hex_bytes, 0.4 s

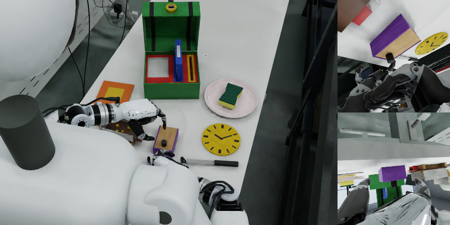R -15 901 560, -11 42 90, -99 -13 -6, 89, tips 10 78 188, 11 188 200, -6 116 148, -24 121 145, -43 126 152. L -33 853 622, 61 70 -37, 73 -33 60, 37, tips 36 100 188, 39 168 197, 43 120 148, 60 122 142, 74 130 132. Camera 938, 0 77 63, 100 0 0

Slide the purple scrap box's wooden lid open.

8127F787F8047FF7FC2917FF8238097FB7D88098008008008008008008008008008697C995581C7DE804A05800800800800800800800800800800800800800800800
